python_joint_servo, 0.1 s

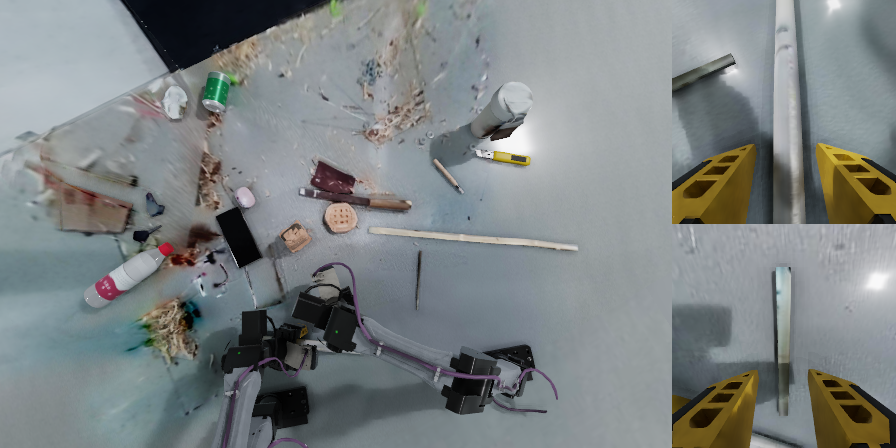R joints 61 134 111 -61 7 49, 252 96 30, 15 3 -99, 19 -98 0, 44. L joints -6 82 31 -46 35 102, 146 200 16, -16 -56 -81, -96 27 0, 54. Camera 352 83 913, 11 -3 -99, -17 -98 1
right.servo_j([1.056, 2.341, 1.945, -1.072, 0.120, 0.862])
right.gripper.move(0.044)
left.servo_j([-0.099, 1.432, 0.533, -0.798, 0.611, 1.784])
left.gripper.move(0.054)

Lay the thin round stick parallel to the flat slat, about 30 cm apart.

right.servo_j([1.060, 2.355, 1.916, -1.008, 0.152, 0.906])
left.gripper.move(0.056)
